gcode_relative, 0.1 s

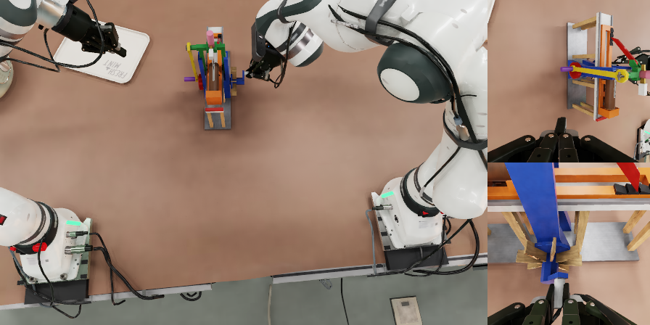R 452 -96 82, 6 57 -82, 100 -7 2, 13. L 417 257 286, -4 -57 -82, -6 -82 57, 0. Camera -210 -24 1088, 33 -2 -94, -9 -100 -1

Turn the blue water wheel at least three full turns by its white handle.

T1 G91 G1 X0.6 Y0.3 Z-3.0 A0.0 B0.0 C0.0 S0.3
